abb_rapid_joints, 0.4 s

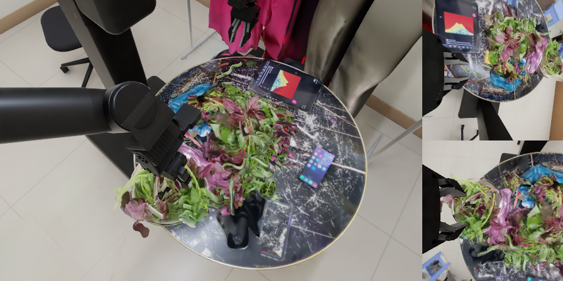R joints -96 -51 126 -117 -23 46 45, 388 -236 163, 0 0 -100, 98 22 0, 67. L joints 0 99 -51 -139 31 24 -16, 197 267 144, 9 -42 -90, -98 -20 0, 31. Camera 616 -342 829, -29 34 -89, 74 67 1
T_ROB_R: MoveAbsJ [-96.4,-51.3,125.5,-117.3,-23.5,46.2,44.5], vmax, fine, tool0;
T_ROB_R: g_MoveTo 66.7;
T_ROB_L: MoveAbsJ [-0.3,98.5,-50.9,-138.9,31.4,23.8,-15.6], vmax, fine, tool0;
T_ROB_L: g_MoveTo 30.7;

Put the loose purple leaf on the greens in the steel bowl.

Stop;
